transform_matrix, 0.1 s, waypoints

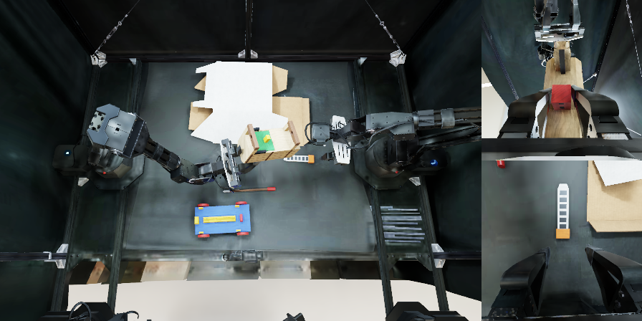R 15 -241 85, 1 38 -92, 100 -2 0, 48. L -31 -26 179, 21 -94 28, 98 21 0, 22. Camera -315 26 1022, 30 0 -95, 0 -100 0
right matrix: 0.018 1.000 0.008 0.015 0.923 -0.019 0.385 -0.241 0.385 0.000 -0.923 0.085; gripper: 0.048
left matrix: 0.058 0.977 0.205 -0.031 -0.278 0.213 -0.936 -0.026 -0.959 -0.002 0.285 0.179; gripper: 0.022

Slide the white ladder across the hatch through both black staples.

right matrix: 0.024 1.000 0.007 0.014 0.932 -0.025 0.362 -0.250 0.362 -0.002 -0.932 0.053; gripper: 0.049
left matrix: 0.059 0.978 0.200 -0.031 -0.270 0.209 -0.940 -0.026 -0.961 0.001 0.277 0.179; gripper: 0.000
